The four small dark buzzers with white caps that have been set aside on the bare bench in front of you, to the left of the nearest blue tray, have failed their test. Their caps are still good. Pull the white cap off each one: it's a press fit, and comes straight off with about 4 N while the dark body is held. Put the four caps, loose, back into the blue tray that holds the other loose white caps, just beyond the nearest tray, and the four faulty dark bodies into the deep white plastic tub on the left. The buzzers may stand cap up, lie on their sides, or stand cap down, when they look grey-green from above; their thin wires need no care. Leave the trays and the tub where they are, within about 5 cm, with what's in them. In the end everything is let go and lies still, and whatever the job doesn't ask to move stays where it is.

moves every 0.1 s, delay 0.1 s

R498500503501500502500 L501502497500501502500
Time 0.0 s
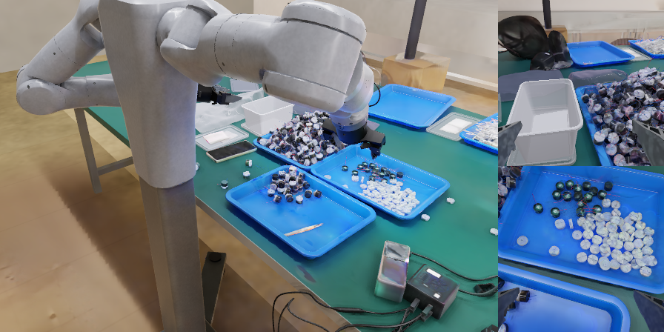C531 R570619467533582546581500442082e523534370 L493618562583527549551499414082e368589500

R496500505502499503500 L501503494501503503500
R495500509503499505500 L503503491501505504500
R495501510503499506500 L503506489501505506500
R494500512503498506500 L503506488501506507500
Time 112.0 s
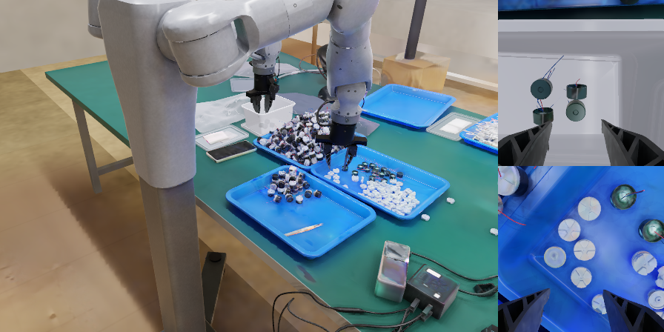C531 R568650501500600500600500490038e548526455 L516648596499600499423499436037e450554570

R501486499 L501486501
R501487499 L501486501
R501487499 L501486501
R501487498 L500486501
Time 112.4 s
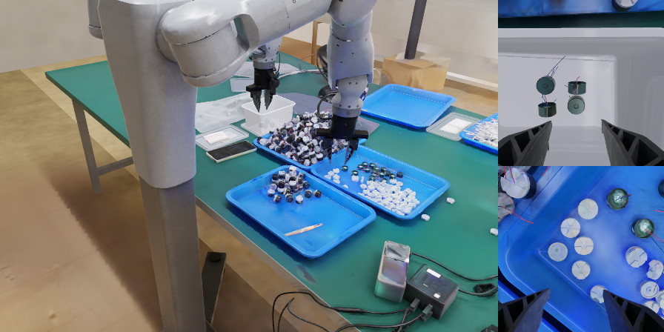C531 R568645501500600500600500490038e548522454 L516643596500600499423499436037e448552571

R501486498 L500485501
R501486498 L501485501
R501487499 L501486501
R500487499 L501486501
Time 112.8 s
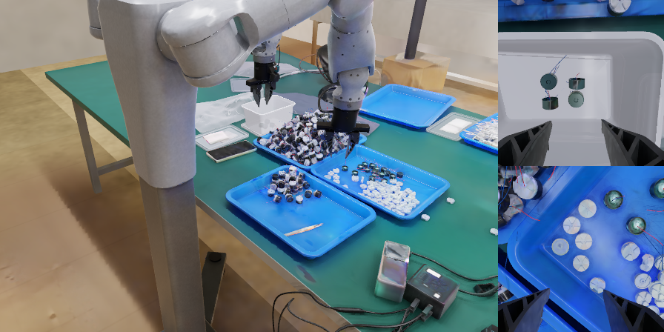C531 R568640501500600500600500490038e547519453 L516638596500600499423499436037e447549572

R500489499 L501488501
R500491499 L501490501
R500495498e496493502 L500494500
R500497498e497495503 L500497500
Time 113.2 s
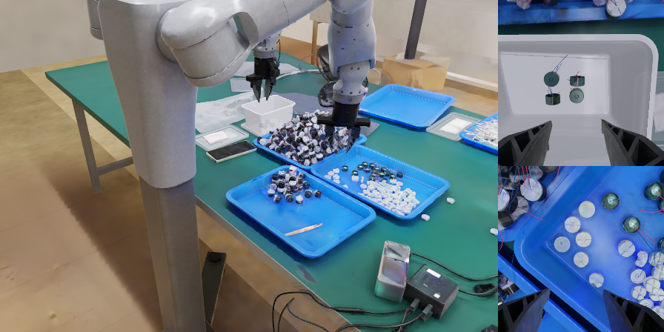C531 R568637501499600500599501490038e546516452 L516635596500600499423499436037e447548572

R501499499 L500498501
L501498501
L501498501
hold
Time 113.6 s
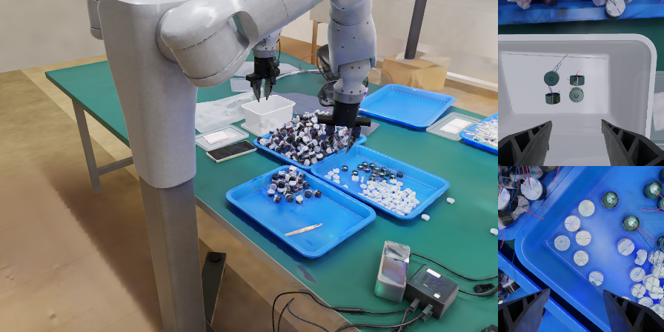C531 R568637501500600500600500490038e546515452 L516635596500600500423499436037e447547572

hold
hold
hold
hold
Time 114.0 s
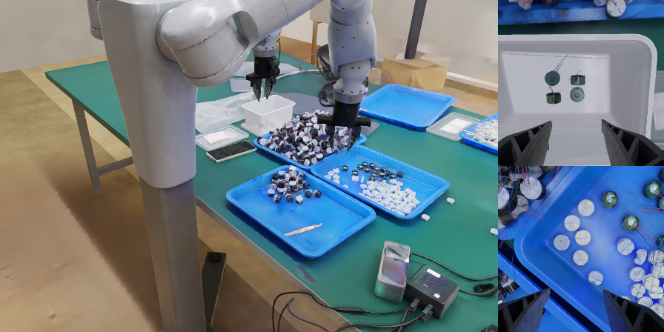C531 R568637501500600500600500490038e546515452 L516635596500600500423499436037e447547572

hold
hold
hold
hold
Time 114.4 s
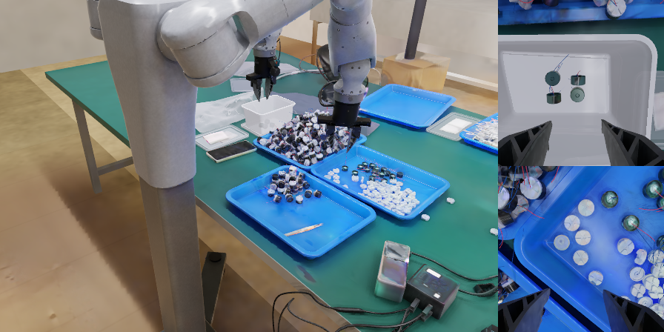C531 R568637501500600500600500490038e546515452 L516635596500600500423500436037e447547572

hold
hold
hold
hold
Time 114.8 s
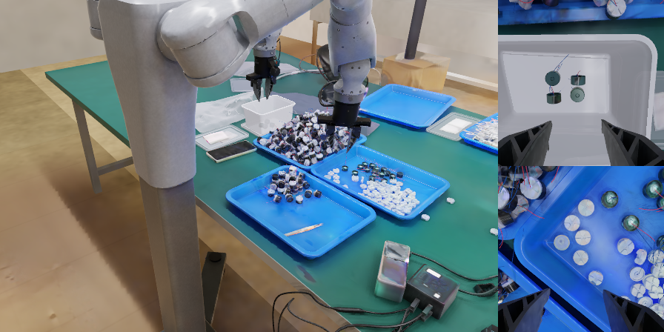C531 R568637501500600500600500490038e546515452 L516635596500600500423500436037e447547572

done
